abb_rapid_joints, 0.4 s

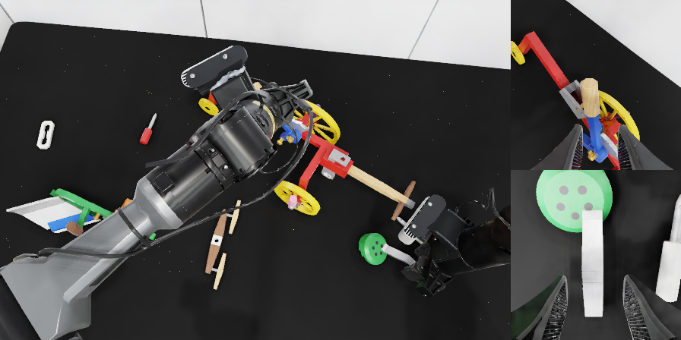R joints -5 93 -50 21 54 -71, 264 -254 33, -1 32 -95, 81 -56 -20, 38. L joints -46 112 -113 27 63 -82, 429 9 215, 64 -10 -77, 38 -83 42, 23. Camera 103 -8 800, 36 3 -93, 9 -100 0
T_ROB_R: MoveAbsJ [-4.6,93.1,-49.8,21.5,54.3,-70.9], vmax, fine, tool0;
T_ROB_R: g_MoveTo 38.3;
T_ROB_L: MoveAbsJ [-46.3,112.4,-113.4,26.9,62.8,-81.9], vmax, fine, tool0;
T_ROB_L: g_MoveTo 23.4;

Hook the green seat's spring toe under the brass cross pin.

T_ROB_R: MoveAbsJ [-4.3,93.0,-48.8,22.4,53.3,-72.3], vmax, fine, tool0;
T_ROB_R: g_MoveTo 39.0;
T_ROB_L: g_MoveTo 22.5;
